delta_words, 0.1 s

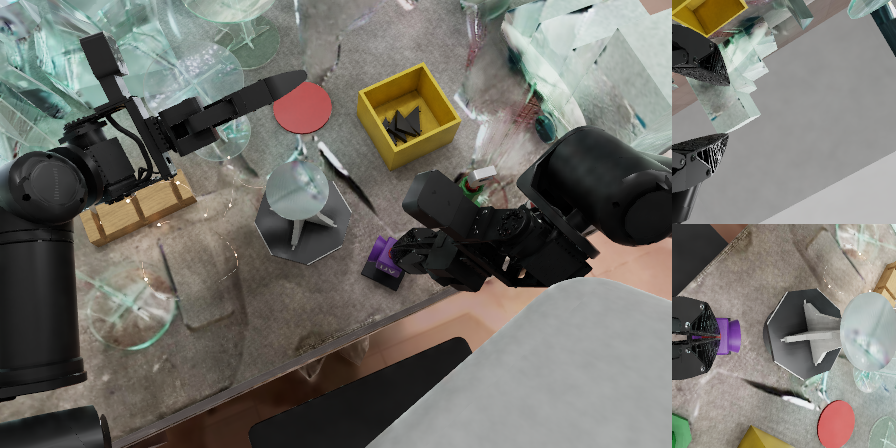R 88 722 189, -46 86 23, 45 0 89, 0. L -47 544 355, 90 -8 42, 16 -85 -50, 48. Camera 836, 0 95 30, 100 0 0

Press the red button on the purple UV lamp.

R right 6 up 24 away 4 tipaway 0 open 40 L right 0 close 1
